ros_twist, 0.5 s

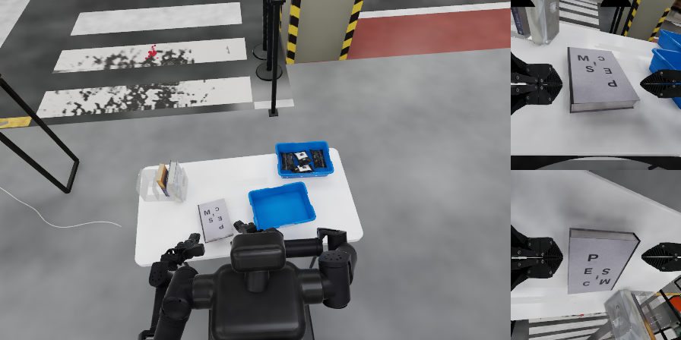R 409 88 53, 57 47 -67, 70 15 70, 0. L 362 295 53, 71 -20 -67, -70 -15 -70, 0. Camera -168 0 1443, 55 -2 -84, -6 -100 -2

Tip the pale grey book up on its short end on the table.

right_twist: {linear: {x: -0.007, y: 0.024, z: -0.057}, angular: {x: 0.05, y: -0.15, z: 0.01}}
right_gripper: {position: 0.000}
left_twist: {linear: {x: 0.006, y: -0.023, z: -0.061}, angular: {x: 0.04, y: -0.16, z: 0.00}}
left_gripper: {position: 0.000}
